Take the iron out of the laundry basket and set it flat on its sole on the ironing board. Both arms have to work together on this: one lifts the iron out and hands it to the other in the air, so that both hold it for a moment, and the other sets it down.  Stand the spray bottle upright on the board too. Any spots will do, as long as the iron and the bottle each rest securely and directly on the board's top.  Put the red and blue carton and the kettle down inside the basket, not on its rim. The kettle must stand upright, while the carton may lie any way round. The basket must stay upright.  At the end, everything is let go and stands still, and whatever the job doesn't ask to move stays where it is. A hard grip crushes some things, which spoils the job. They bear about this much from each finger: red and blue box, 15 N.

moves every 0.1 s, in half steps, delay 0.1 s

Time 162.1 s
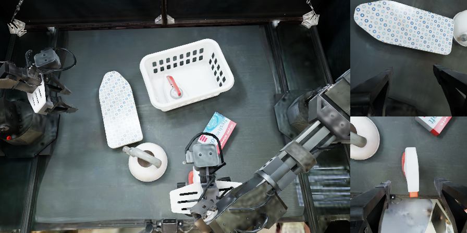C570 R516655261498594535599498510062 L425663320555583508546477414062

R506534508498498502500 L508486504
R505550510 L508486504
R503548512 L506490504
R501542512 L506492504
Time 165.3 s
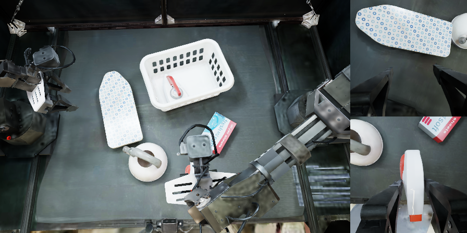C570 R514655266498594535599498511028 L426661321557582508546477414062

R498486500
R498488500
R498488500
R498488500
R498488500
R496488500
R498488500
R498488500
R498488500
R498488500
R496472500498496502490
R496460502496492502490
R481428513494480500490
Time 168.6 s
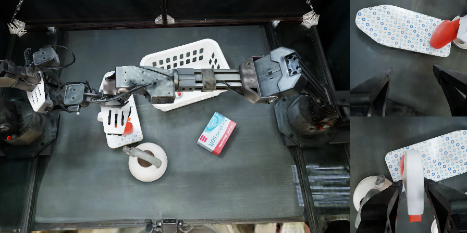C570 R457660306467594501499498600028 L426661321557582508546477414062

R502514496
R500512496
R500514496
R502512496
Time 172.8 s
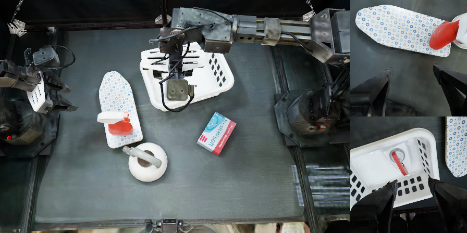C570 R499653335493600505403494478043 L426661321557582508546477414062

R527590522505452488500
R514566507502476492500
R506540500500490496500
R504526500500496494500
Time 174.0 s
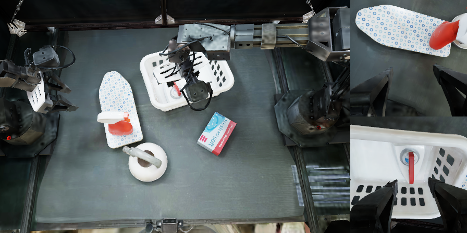C570 R503665338496600507410499457043 L426661321557582509546477414062

R502510498
R502508498
R500508498
R502506498
R502506498
R500508498
R502506498
R500506498
R502506498
R502508498
R500520498
R498532498
R496558496
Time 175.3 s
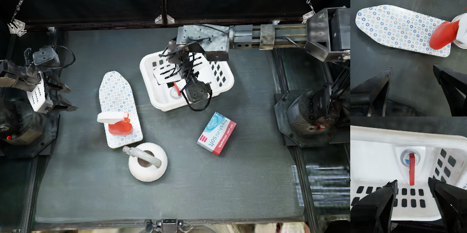C570 R503667338497600507410500457043 L426661321557582509546477414062

R498578496
R500578496
R500568496
R502550496
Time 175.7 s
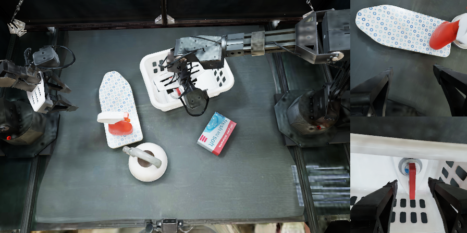C570 R502678338497600507410500456043 L426661321557582509546477414062

R502534496
R502522496500500498460
R504514496500500498460
R504510496498500498472
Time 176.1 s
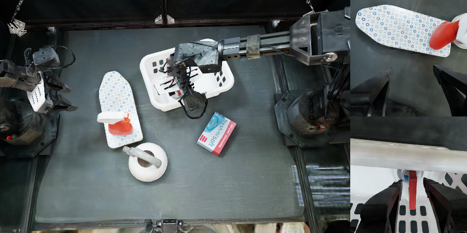C570 R502682338496600507410500456019 L426661321557582509546477414062

R502508496498500498491
R502510494498500498491
R502508496498500498491
R502508496 L502482500496496500500
R502508496 L502466502490490499500
R502508496 L517430513470470502480
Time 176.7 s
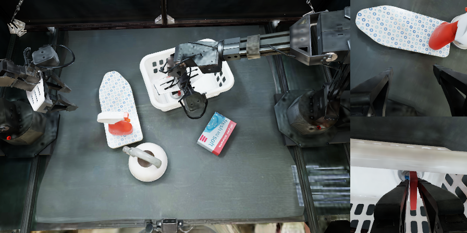C570 R502682338496600507410500456010 L426659321557582508547476415062

R504508496 L533402524452452505480
R502492496 L556398543435434510489
R502478496 L571404552427426514500
R502436498 L583422557425420518500
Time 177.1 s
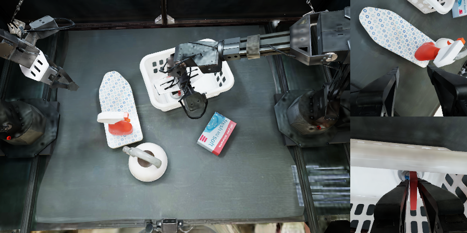C570 R502682338497600506410500456010 L433643326552585500572456445043

R496396498 L589436559427420522500
R484354497502488506491 L595450559428420526500
R480338497502478506491 L599458559430418528500
R469344486502468506491 L605472556434420532500
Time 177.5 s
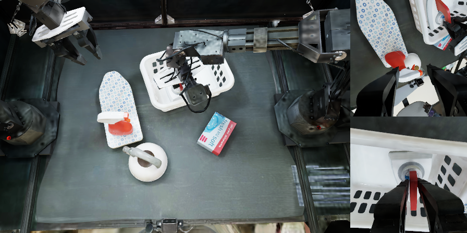C570 R503668338500600505412503452010 L450633337543589485590459513043

R459354478502464506491 L609478554438420535500
R450392469502466506491 L596498531450434531500
R444434463500468504491 L581510512460448528500
R450468465500476504491 L555512491477472515500
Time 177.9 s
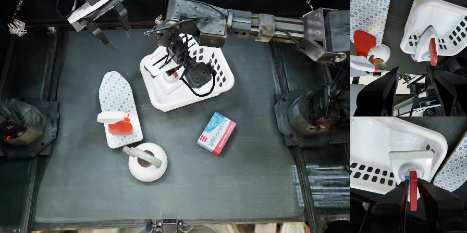C570 R495646334498600505425501434010 L470633348534589470573495569043

R458482470500484504491 L531510476488490507500
R473488480502492504491 L513500479
R485488487 L505494486
R492488494 L501488488
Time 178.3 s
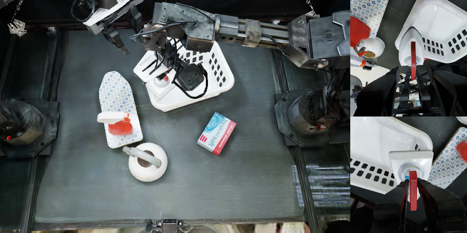C570 R491646331497600504430501429010 L474635347532589467569501572043

R494488496 L501488490
R494488494 L501488490
R494484496 L499488488
R494486494 L499488488
R494488494 L499490488
R494488496 L499488488
R494484494 L499488488
R494486494 L499488486
R494486494 L499490488
R494486496 L499488488
R494488496 L499488488
R494490494 L499490488
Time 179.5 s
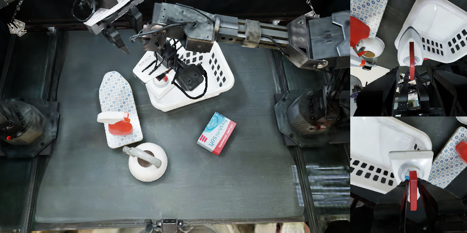C570 R491646331497600505430501429010 L474635347533589467569501572043

R496490496 L499490488
R496490498 L499488488
R496488498 L499490488
R496490498 L497488488
R496490496 L499488488
R496492498 L499488488
R496492496 L499490488
R496492496 L499490488
R496492498 L499488488
R496492498 L499488488
R496492496 L499488488
R498492498 L499488488
R498492498 L499490488
R496492498 L499488488
R498492496 L499488488
R496492498 L499490488
R496492498 L499488490
R496492498 L499490488
R496492496 L499490488
R496492496 L499488488
R496492498 L499488488
R496490498 L507490482
R496490496 L516494473
R496492496 L532502458
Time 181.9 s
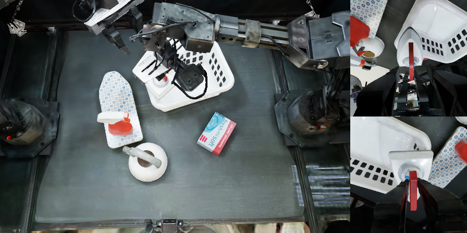C570 R491645331497600505430501429010 L475636346533589467569501572043

R496492496 L545510446500502496500
R498492496 L543522448
R496492498 L535534454
R496492498 L518538467
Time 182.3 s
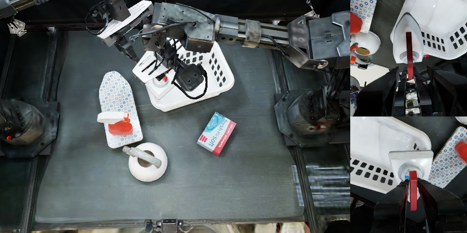C570 R491645331496600505430501429010 L483640339534588468570499572043

R496492498 L507536476
R496492496 L501526482
R496492496 L499518484
R496492496 L497508484498502500460
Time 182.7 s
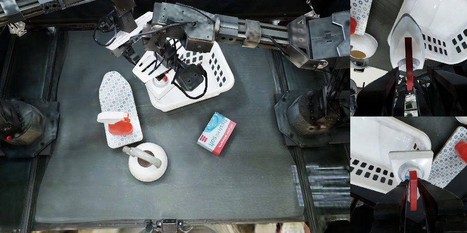C570 R491645331496600505430501429010 L485645339534588468568500573043

R498492498 L495500484498504500460
R498492496 L495496486498504500472
R494492494 L495494488500502500491
R492492494 L497494488500500500491
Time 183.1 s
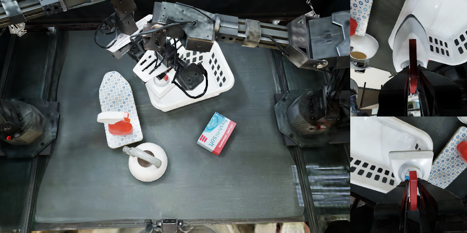C570 R491645332497600505429502429010 L485646338534588467569500572010

R494492492 L497494488500500500491
R492492492 L495496488
R495492490 L497494488
R492492492 L497494488
R494492494 L497494488
R494492492 L497494488
R492492492 L497492488
R494492492 L497494490
R494492492 L497494488
R492492494 L497494488
R494492492 L497494488
R492492494 L497494490
R492492494 L497494488
R494492492 L497494488
R492492494 L497494488
R494492492 L497494488
R494492492500498504526 L495494490
R494492492500498504526 L497494488
R494492492500498504519 L497492488
R496492494 L497492490
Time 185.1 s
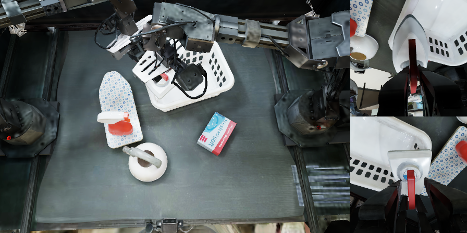C570 R491645331497600505430501429033 L485647338534588468569500572010

R498492494 L497492490
R498492494 L495490490
R498490494 L495492488
R507476488 L497492490
R513462481 L497492490
R524434463500496502519 L479488487500506498491
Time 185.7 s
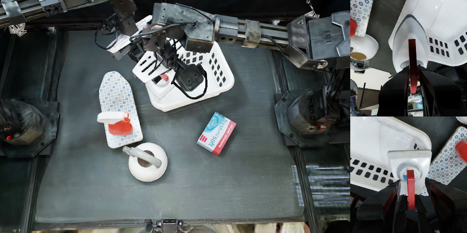C570 R491645330498600505430502429034 L485647338534589468569500572010

R531410452500496504519 L463486486500510498491
R515426417502488508510 L421482486500524498491
R496454388503482510500 L382480490502534498491
R472496356505472512500 L362504492502544500491
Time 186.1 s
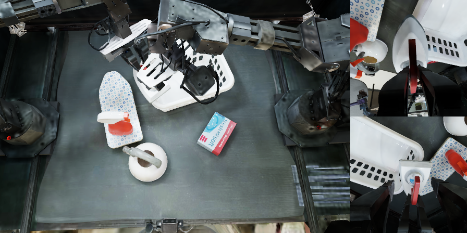C570 R494636321497600505433501425052 L477648335529589465576500564010

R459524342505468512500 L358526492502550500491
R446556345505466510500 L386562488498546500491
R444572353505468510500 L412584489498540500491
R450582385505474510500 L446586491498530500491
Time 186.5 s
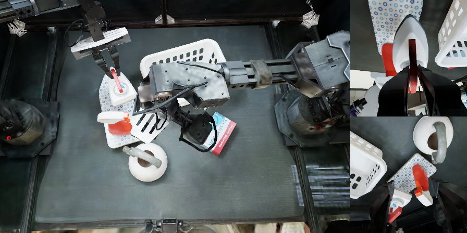C570 R487642294490599507450501414052 L456656335518589458592500539010

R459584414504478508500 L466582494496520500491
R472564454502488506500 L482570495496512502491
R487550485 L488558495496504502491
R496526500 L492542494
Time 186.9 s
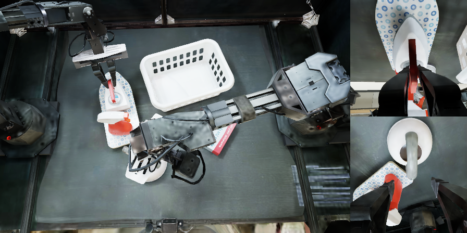C570 R481655280485599506460500408052 L451670334513589455596500527010

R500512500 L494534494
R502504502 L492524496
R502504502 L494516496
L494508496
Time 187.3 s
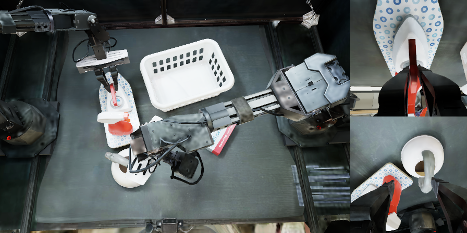C570 R480657280484599507460500408052 L451676334513588455596500527010

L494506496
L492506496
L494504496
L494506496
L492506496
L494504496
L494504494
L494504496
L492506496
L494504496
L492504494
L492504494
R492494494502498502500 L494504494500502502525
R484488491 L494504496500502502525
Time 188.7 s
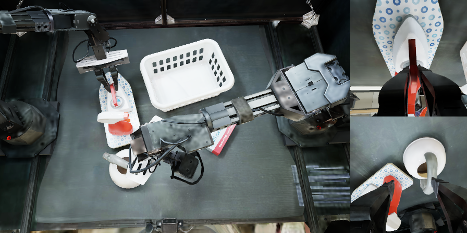C570 R480658281484599507460501408052 L451676334513588455596500527015

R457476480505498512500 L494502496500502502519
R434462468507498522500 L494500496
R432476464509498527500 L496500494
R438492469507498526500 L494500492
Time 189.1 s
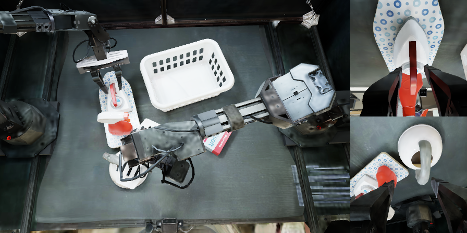C570 R471655277476596512461502408052 L450677335513589455596500527034

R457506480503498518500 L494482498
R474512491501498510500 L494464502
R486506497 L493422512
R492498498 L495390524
